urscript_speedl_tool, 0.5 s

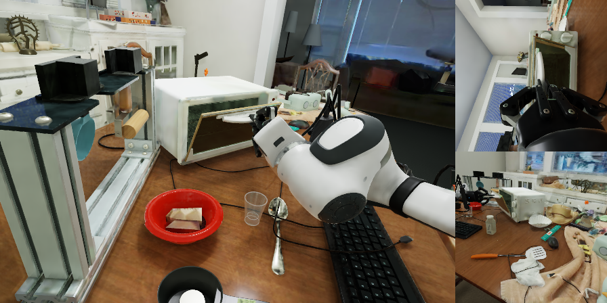R 90 213 619, -30 -4 95, -1 100 4, 13. Camera 374, 5 45 89, 99 -10 0

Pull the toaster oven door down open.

speedl(in_tool([0.004, -0.041, 0.010, -0.02, -0.01, -0.02]), a=5)
rq_move(97)
